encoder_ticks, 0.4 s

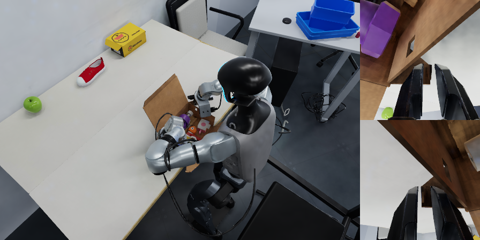R joints -78 -56 84 -34 -39 35 84, 266 -125 59, 33 -20 -92, 57 82 3, 14. L joints -74 67 -84 -39 39 36 -81, 252 157 59, 31 23 -92, -65 76 -3, 13. Camera -145 516 958, 37 -46 -81, -78 -63 0
1158,1409,3006,1660,1604,2446,3004,14,1206,2805,1096,1602,2497,2462,1128,13

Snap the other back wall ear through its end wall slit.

1071,1350,2965,1628,1709,2365,3020,20,1134,2863,1160,1575,2393,2367,1094,20
